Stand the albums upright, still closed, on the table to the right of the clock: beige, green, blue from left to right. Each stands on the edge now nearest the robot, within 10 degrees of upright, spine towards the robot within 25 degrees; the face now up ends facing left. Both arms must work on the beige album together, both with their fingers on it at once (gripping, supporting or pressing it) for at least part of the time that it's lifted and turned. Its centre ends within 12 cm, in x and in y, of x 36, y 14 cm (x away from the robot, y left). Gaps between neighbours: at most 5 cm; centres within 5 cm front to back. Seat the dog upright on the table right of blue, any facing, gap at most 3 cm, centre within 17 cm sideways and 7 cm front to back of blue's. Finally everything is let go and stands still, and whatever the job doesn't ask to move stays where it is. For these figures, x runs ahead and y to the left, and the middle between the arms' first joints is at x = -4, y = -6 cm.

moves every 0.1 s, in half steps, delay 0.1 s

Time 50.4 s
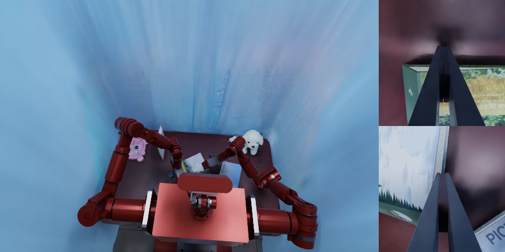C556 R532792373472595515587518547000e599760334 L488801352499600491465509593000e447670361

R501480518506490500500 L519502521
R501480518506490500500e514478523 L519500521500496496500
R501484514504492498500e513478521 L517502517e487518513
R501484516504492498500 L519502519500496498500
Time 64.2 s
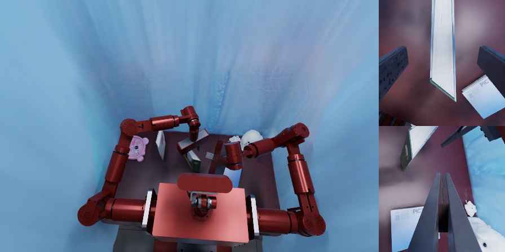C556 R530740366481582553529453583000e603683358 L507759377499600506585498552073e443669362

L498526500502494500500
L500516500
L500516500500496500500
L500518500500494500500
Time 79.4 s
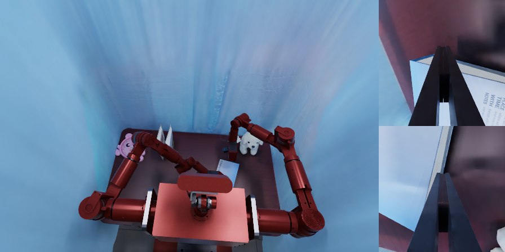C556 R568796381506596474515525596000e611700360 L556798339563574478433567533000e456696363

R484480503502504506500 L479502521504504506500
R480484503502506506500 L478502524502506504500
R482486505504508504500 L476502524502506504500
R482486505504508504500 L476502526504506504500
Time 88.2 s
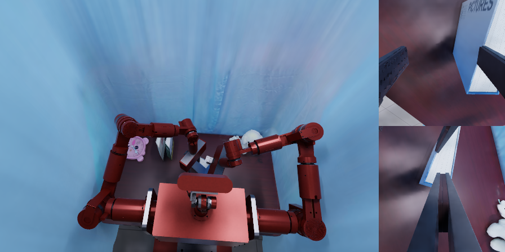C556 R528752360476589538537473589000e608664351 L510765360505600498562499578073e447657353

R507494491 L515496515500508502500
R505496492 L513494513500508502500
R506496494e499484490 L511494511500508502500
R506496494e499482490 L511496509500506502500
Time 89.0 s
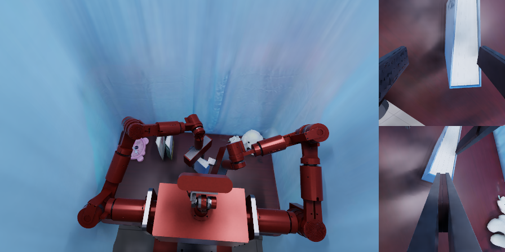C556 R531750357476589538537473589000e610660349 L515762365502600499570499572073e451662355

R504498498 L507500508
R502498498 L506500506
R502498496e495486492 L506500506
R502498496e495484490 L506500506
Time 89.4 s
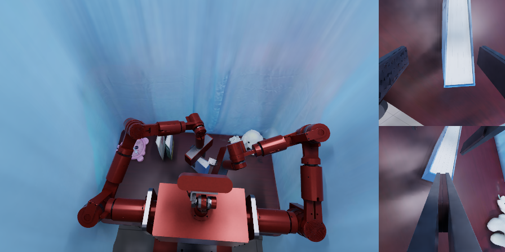C556 R531750357475589538537473589000e610659348 L517762366503600500570499572073e451665356

R502498498 L504500504
R502500498 L504500504
R502500498 L504500504e503516508
R502500500 L502500502e501518508
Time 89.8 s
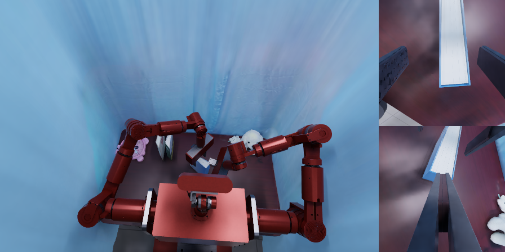C556 R532749356475589538537473589000e610657347 L518762367502600500570499571073e452666356

R502498500 L502500502
R502498498e495488492 L502500504
Re495486490 L504500504
R502500498 L504500502
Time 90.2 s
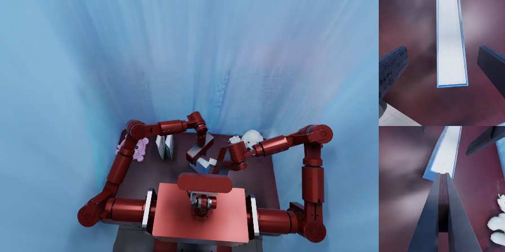C556 R532749356475589538537473589000e610656346 L518762368502600499570499572073e452668357

R502500498 L502500502
R502498498 L502500504
R502498498 L504500504
R502500498 L504500502e502516506
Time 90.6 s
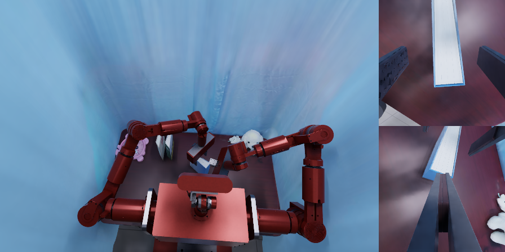C556 R532749356476589538537473589000e611656346 L519762369503600500570498572073e453669357

R502500498 L502500502e500516506
Re495486490
Re495486490
hold
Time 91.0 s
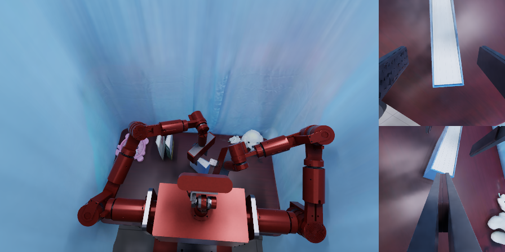C556 R532749355475589538537473589000e611655345 L519762369502600499570499571073e453670358

hold
hold
L502512500498496500500
L502524500498490500500
L502528500498490500500
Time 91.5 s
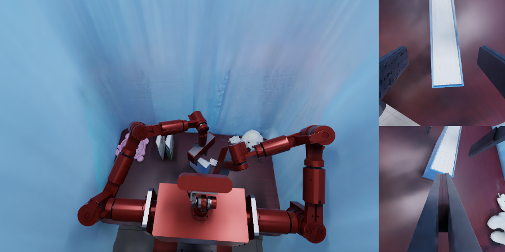C556 R532749355475589538537473589000e611654345 L519763369502600499568499573073e453671358

L502528500498490500500
L502528500498488500500
L502526500498490500500
L502516498
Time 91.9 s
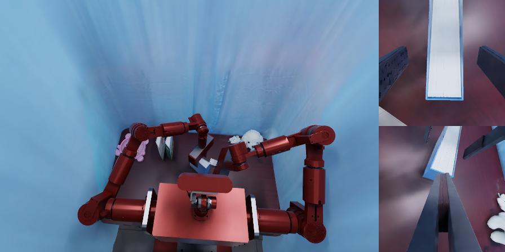C556 R533749355475589538537473589000e611654345 L520769369502600498562501578073e454674359

L502514498500494500500
L502518500500492500500
L500518500500494500500e497522510
L500516500498494500500e495524510
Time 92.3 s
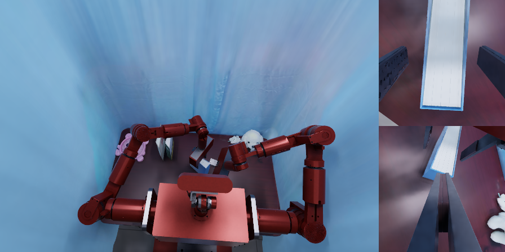C556 R532749355475589538537473589000e611654345 L520773369502600497559501581073e455676359

L500514500
L500506500500498498460
L500502500500498498460
L500500500500498500464
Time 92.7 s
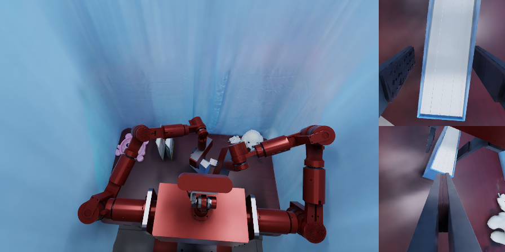C556 R532749355475589538537473589000e611654345 L520775369503600496557501582048e454679361

L500500500500500500483
L500500502500500500486
L500500502500500500486
L500500500500500500486
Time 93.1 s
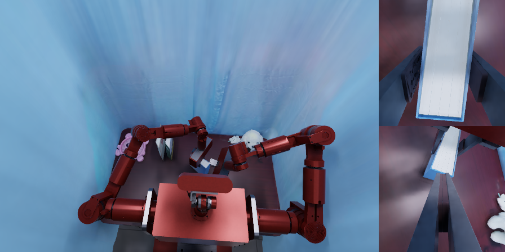C556 R532749355475589538537473589000e611654345 L520775369503600497556501583037e454679361

L500488500
L500476500
L500472500
L500472500
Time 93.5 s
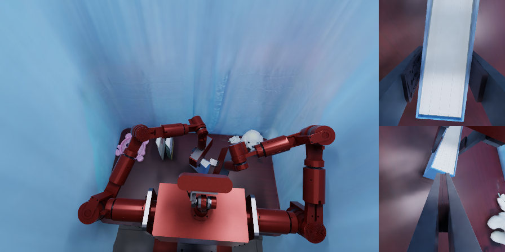C556 R532749355475589538537473589000e611654345 L520773369503600496556501583037e454678360

L500480500
L500486502
L500494502
hold
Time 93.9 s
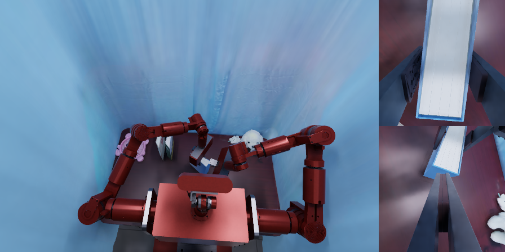C556 R532749355475589538537473589000e611654345 L520769369503600497556501583037e453676360

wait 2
L500500500e502500500
L496498506500506500490e498500500
L493498515502512500490e494504504
L490498523502518500490e490506507
L486498529502522500490e489506509
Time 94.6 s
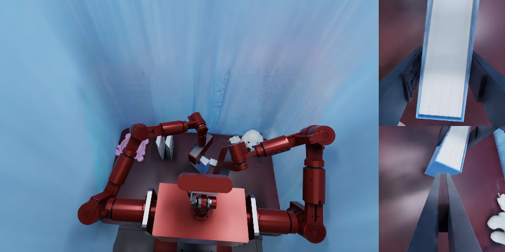C556 R533749355475589538537473589000e611654345 L519768371503600497561500579037e452676360

L482498535502524498490e485508511
L479498540500528498490e481510511
L475498542500532500490e483512511
L471498544502534500490e481512513
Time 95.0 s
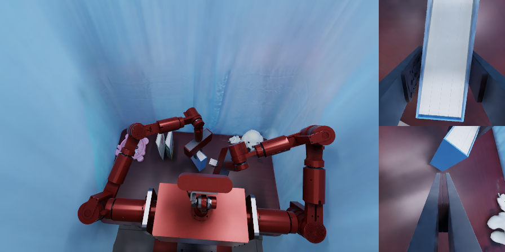C556 R533749355475589538537473589000e611654345 L515767379503600497576499564037e449678363

L467500546502534500490e477512514
L465502546502536500490e477514514
L463504545500536500490e477514514
L459504545500536502490e477514512
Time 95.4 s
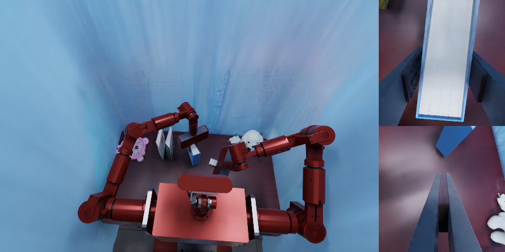C556 R533749355475589538537473589000e611654345 L508767388502600498591499541037e445681365

L459504543500534502490e477514512
L459506539500532500490e477514512
L458506535498530500490e477512510
L460506531498528502490e481514509
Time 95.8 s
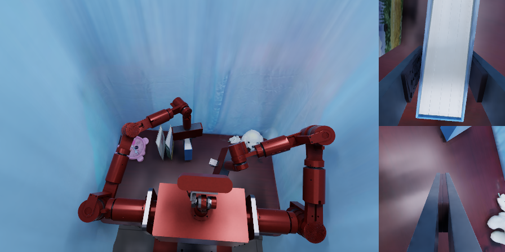C556 R533749355475589538537473589000e611654345 L499768397501600498599500516037e440684368

L464506527500526502490e482512507
L469506522500522500490e484510507
L473506518498516500490e488508505
L481504513498512502490e494506502
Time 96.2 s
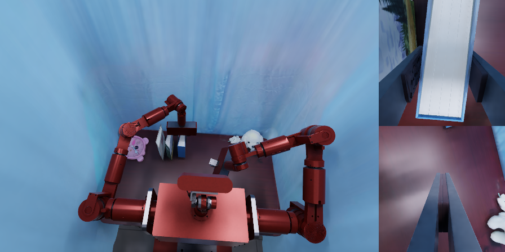C556 R533749355475589538537473589000e611654345 L492770402499600497600501498037e436686369

L490502507500508500490e498504502
L496500502e496502500
hold
hold
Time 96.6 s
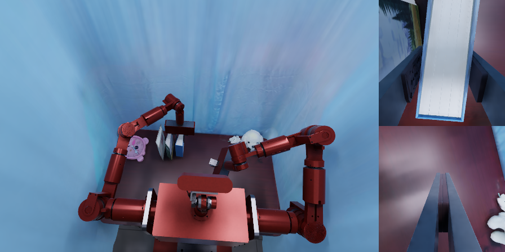C556 R533749355475589538537473589000e611654345 L490770403499600496600501493037e435687370

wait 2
L502512498
L504522496500500502490
L504520496
L502514498
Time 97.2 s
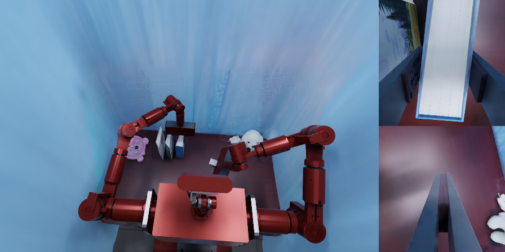C556 R533749355475589538537473589000e611654345 L491773403498600496600501492037e436688370

L500512500
L500512502
L500508500500500500519
L500502500500500500519
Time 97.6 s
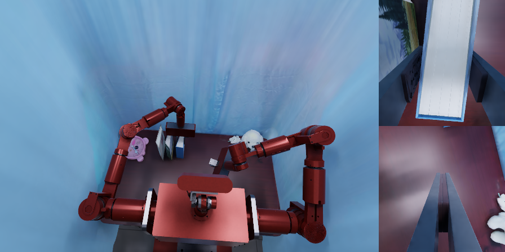C556 R533749355475589538537473589000e611654345 L491775403498600496600501493041e436689370

L500500500500500500510
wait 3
L500488500
L500476500
L500472500
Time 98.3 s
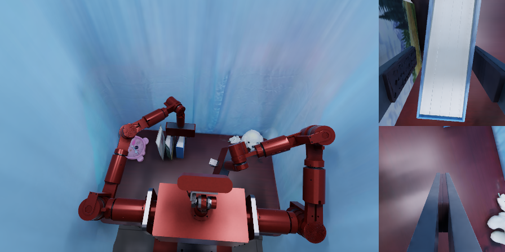C556 R533749355475589538537473589000e611654345 L490774403498600496600502493055e436689370

L500472500
L500472500
L500472500
L500470500
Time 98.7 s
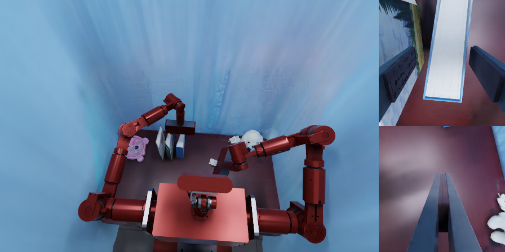C556 R533749355475589538537473589000e611654345 L490768403498600497600502493055e436686369

L500472500
L500472500
L500472500
L500484500
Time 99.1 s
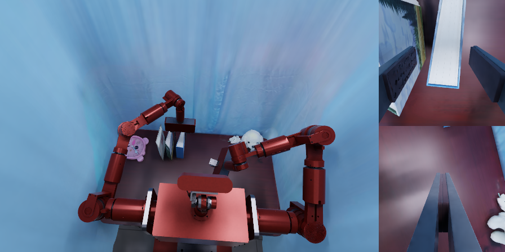C556 R533749355475589538537473589000e611654345 L490763403498600497600502493055e436683369

hold
hold
hold
L504460528505494492500e490486499
L509380578518484475500e468454494
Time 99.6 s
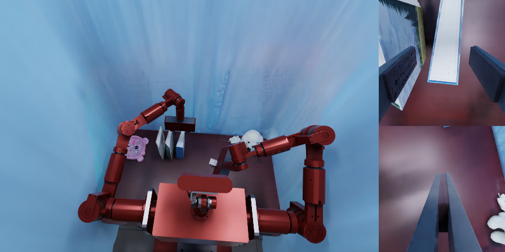C556 R533749355475589538537473589000e611654345 L491760404499600497600501494055e436681368

L506360584522482470500e459446493
L501424542513490485500e476472496
L501484508
hold
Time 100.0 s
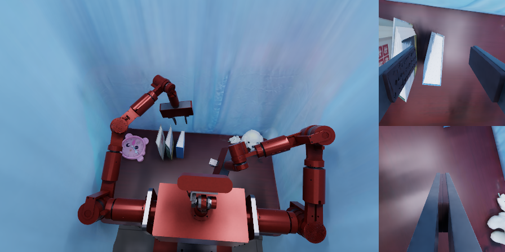C556 R533749355475589538537473589000e611654345 L492740416513599509599487502055e430674367

hold
hold
R502500506500504500500e496498500
R507500520498514500500e496500500
R515502539496526500500e496506504
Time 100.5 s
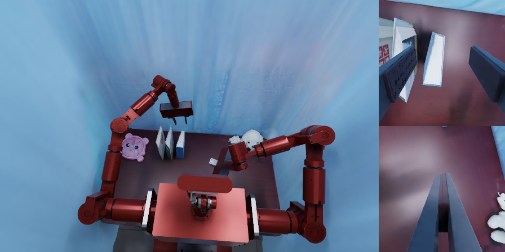C556 R533749356476589538540473588000e610654345 L492740416513599509599487502055e431674367

R524504559494540498500e494510506
R535506572492552499500e495512508
R546508581492560501500e497512508
R558508586492568501500e497514510
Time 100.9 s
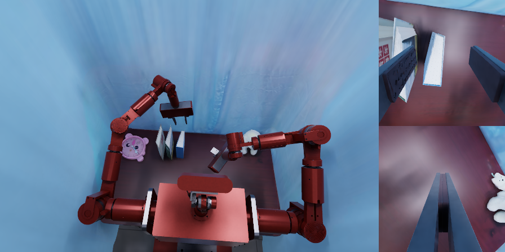C556 R539749370489591540566477571000e609656346 L492740416513599509599487502055e431674367

R570508587492574501500e497516510
R580508583492578501500e495518512
R588506578492580499500e495520512
R591504570494582498500e493520513
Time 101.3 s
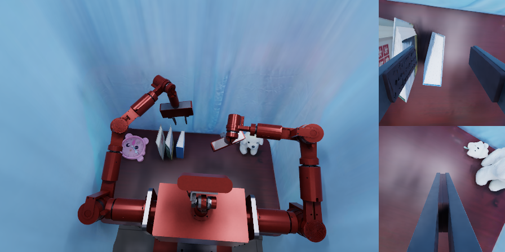C556 R554751388510593534595480526000e609659348 L492740416513599509599487502055e431674367

R592502560496582500500e495518510
R592500550496580500500e495518510
R587496542498576500500e495518510
R578494533500570500500e495518510
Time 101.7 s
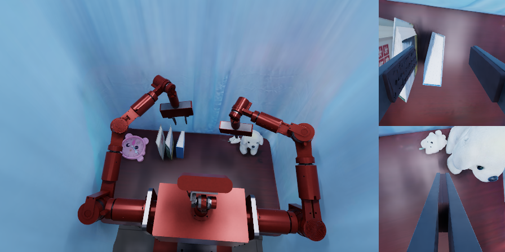C556 R574751401527594519593480468000e607663350 L492740416513599509599487502055e431674367

R572492525500564500500e495516508
R561492518500556500500e495514508
R551490513502548500500e496514506
R539492509502540500500e496510504
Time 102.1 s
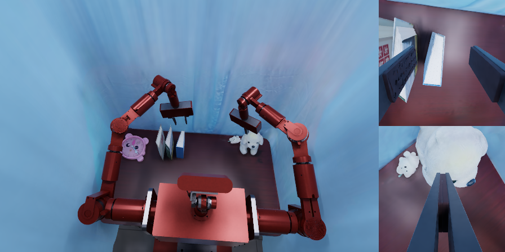C556 R588749406533594506569481430000e607666352 L492740416513599509599487502055e431674367

R528494506500528500500e496508504
R516496503500516500500e498504502
R504498502e500500500
R500500500
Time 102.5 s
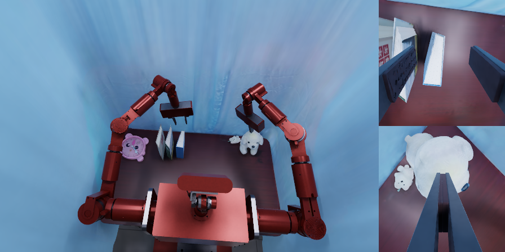C556 R594748407533594501555481419000e606667353 L492740416513599509599487502055e431674367

hold
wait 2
R500500500500500500540
R500500500500500500540
R500500500500500500540
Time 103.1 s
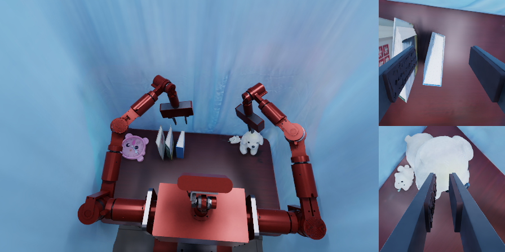C556 R594748407533594501555481418022e606667353 L492740416513599509599487502055e431674367

R500500500500500500540
R500500500500500500540
R500500500500500500528
R500500500500500500511
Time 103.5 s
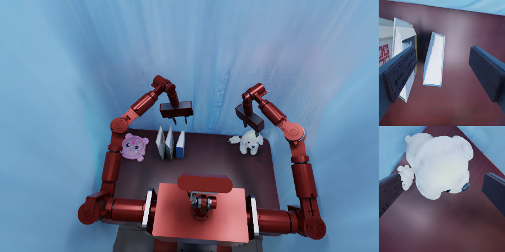C556 R594748407533594501555481418087e606667353 L492740416513599509599487502055e431674367

hold
hold
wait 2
R504512500502502500500
R508524499502506500500
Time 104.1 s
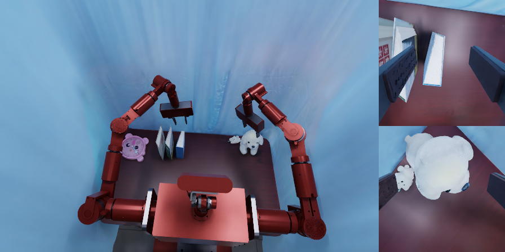C556 R593748407533594501555481418093e606668353 L492740416513599509599487502055e431674367

R510526499502506502500
R510526501502506502500
R510526501502508500500
R510526499502506500500
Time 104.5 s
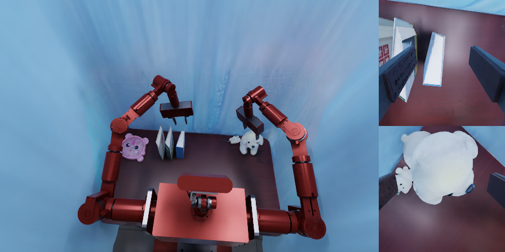C556 R595753407532595501551483415093e608669353 L492740416513599509599487502055e431674367

R506516500
R502506500
R504512500
R508522499
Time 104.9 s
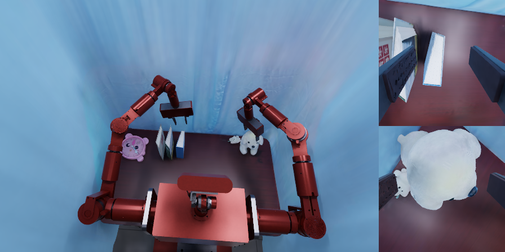C556 R596757407532595501549484414093e610670354 L492740416513599509599487502055e431674367

R510526501
R510526501
R510526499
R508526499
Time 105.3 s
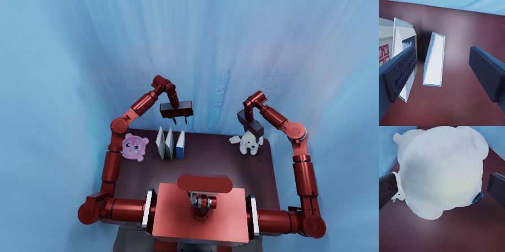C556 R598762407532595501549484414093e611672355 L492740416513599509599487502055e431674367

R506520500
R506514500
R504506500500502500494
R500502500500502500494
